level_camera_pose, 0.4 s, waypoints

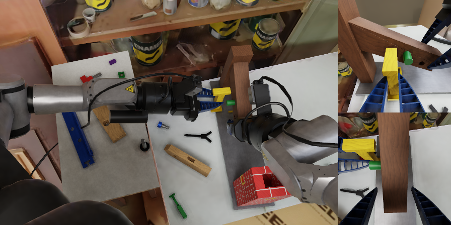R 204 696 281, -6 84 54, 99 1 10, 67. L 140 715 356, 96 27 10, 10 1 -99, 18. Camera 775, 0 91 41, 100 0 0
R551674320494584554599501510067 L535679339596527510510501401018

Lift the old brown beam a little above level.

R551674320494584554599501510027 L535679339596527510510502401000
